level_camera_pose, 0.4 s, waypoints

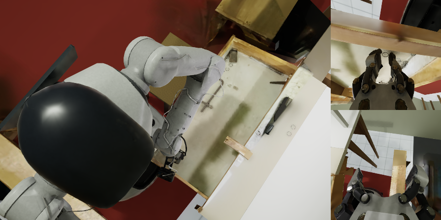R 26 1069 -361, 72 57 -40, -47 -2 -88, 120. L 45 1328 85, 16 97 -17, -91 21 37, 17. Camera 1371, 0 98 22, 100 0 0
R506767160572557460453498412120 L511832271516597483409521537017

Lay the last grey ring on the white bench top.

L528802274518597486407522531016
